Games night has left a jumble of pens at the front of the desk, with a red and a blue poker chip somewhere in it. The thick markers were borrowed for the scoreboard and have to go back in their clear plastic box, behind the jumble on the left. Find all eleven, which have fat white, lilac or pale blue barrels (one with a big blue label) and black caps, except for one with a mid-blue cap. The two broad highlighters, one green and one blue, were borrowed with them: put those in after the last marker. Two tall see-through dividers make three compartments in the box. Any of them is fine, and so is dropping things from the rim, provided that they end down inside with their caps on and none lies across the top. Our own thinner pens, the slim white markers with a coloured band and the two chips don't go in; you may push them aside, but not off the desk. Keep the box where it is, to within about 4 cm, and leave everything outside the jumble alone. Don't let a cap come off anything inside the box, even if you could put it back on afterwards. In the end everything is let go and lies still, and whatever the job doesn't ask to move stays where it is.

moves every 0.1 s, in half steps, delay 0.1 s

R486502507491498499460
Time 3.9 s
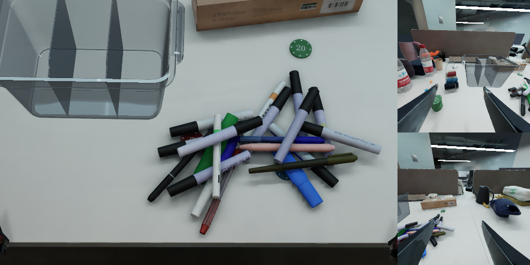C564 R582662312509496600600499491089 L428665317503502600600500497089

R471504514483496500460
R457502521474496499460
R450502527470498499476
R446504529465498498488
R448504527467498499500
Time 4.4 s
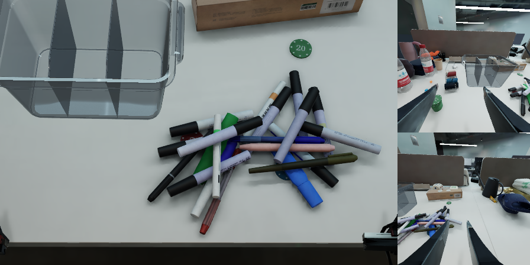C564 R572664317503516599600496498034 L428665317503502600600500497089

R445504528466498501500
R445506528464498500500
R445506528464498500500
R443508527464496500500
R443510527464496500500
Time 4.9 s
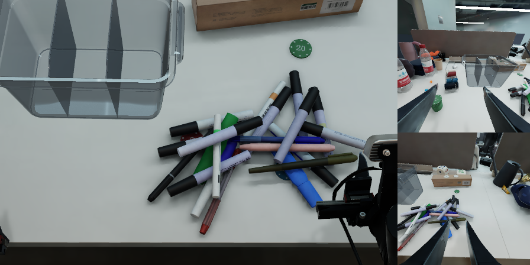C564 R558666324500545589600494504032 L428665317503502600600500497089

R441510525463496501500
R440510524461494500500
R439512522461494500500
R439512522461494500500
R440512520461494500500
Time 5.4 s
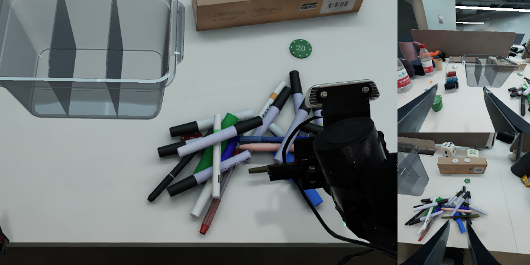C564 R543668331496569572599495510032 L428665317503502600600500497089

R444510518464494500500
R455510513468494500500
R464508510474496499500
R481504504484498499500
R484504501487500498500
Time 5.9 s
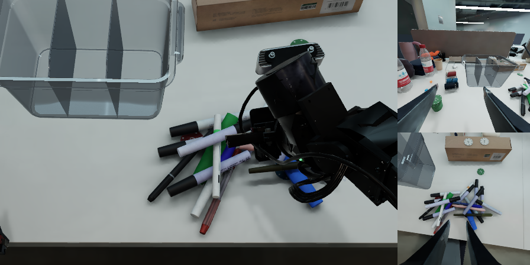C564 R532670336494584553599498515032 L428665317503502600600500497089

R482502502486498500500
R481502504487498501500
R486502503488498499500
R489500502490500500500
R487500501490500500500
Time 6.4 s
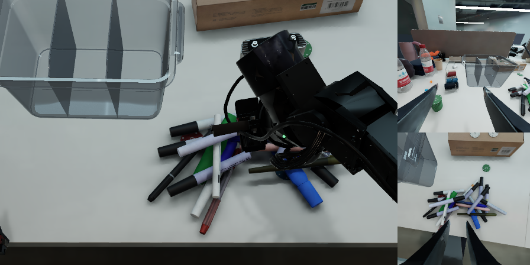C564 R527670338493589545599499517032 L428665317503502600600500497089

R487502501490498500500
R490502500491498499500
R497500498
hold
hold
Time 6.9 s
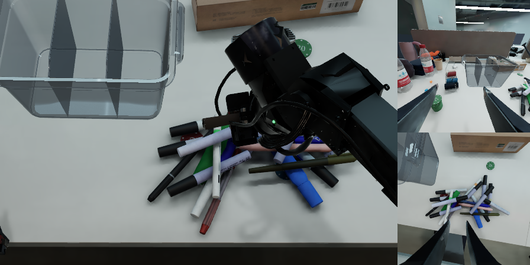C564 R525671339493591540598500518032 L428665317503502600600500497089

hold
hold
hold
hold
hold
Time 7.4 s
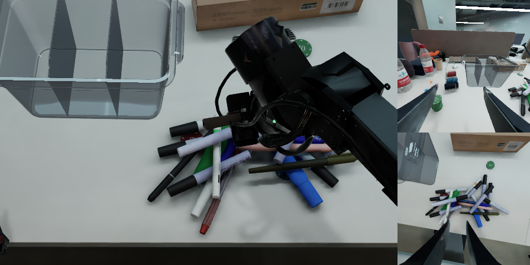C564 R525671339493591540598500518032 L428665317503502600600500497089

R505506503502510501500
R512512508503518499500
R523522513504528498500
R529526518507536497500
R531530519507540497500
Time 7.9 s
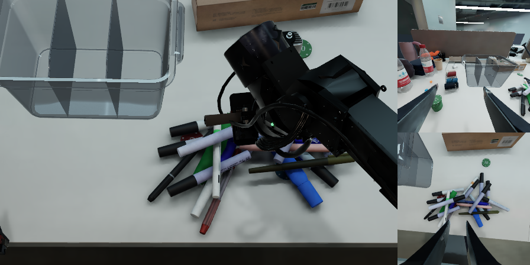C564 R527673339498591541600499507032 L428665317503502600600500497089

R531528519508542498500
R531528519507542500500
R533528520507540500500
R531526519507538497500
R529522515507534497500
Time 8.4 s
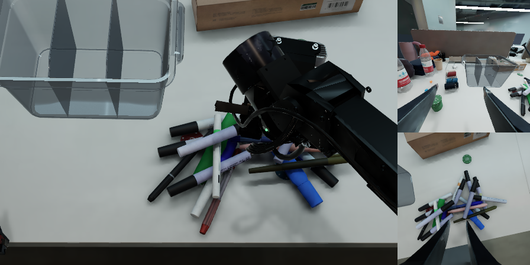C564 R534680343511590543597499478032 L428665317503502600600500497089

R524518511507528497500
R516510508506518499500
R514510507504514498500
R514510507504514498500
R517512507504516498500
